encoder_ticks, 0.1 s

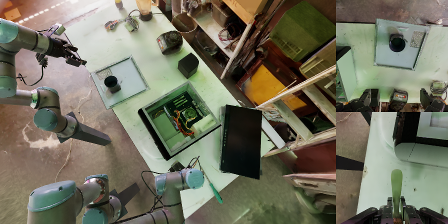R joints 65 -84 113 -111 -90 58, 463 -376 139, -12 5 -99, 98 14 -12, 17. L joints 73 -126 111 -102 -81 -16, 375 372 440, 49 1 -87, -3 100 -1, 87. Camera 449 -277 1158, 16 23 -96, 83 -56 0
2785,1090,3334,786,1024,2709,17,2880,613,3312,882,1123,1863,87

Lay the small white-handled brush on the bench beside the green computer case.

2760,1186,3447,581,1021,2684,0,2880,613,3312,882,1123,1863,87
